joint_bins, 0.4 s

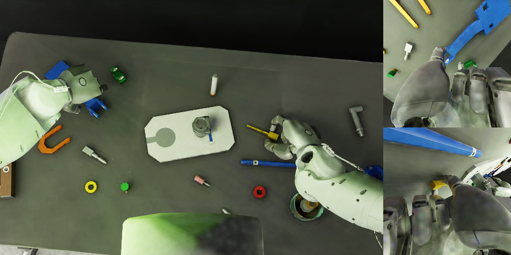R joints 69 -55 -18 90 -72 -26 -18, 462 -213 10, 20 42 -89, -89 46 2, 26, tips -50 -73 198, -47 -106 197, -29 -73 101, -9 -77 96, 10 -85 87. L joints 98 -44 -37 66 -122 -7 18, 551 279 69, 22 24 -95, 73 -68 0, 58, tips -51 63 199, -51 131 198, -23 80 98, -2 81 92, 15 86 84. Camera 175 2 1053, 28 0 -96, 0 -100 0

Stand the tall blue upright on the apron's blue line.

132 122 128 135 127 131 126 78 128 129 128 128 128 128 128 128 128 128 128 128 128 128 128 120 134 128 118 128 123 127 134 129 130 128 129 126 128 128 128 128 128 128 128 128 128 128
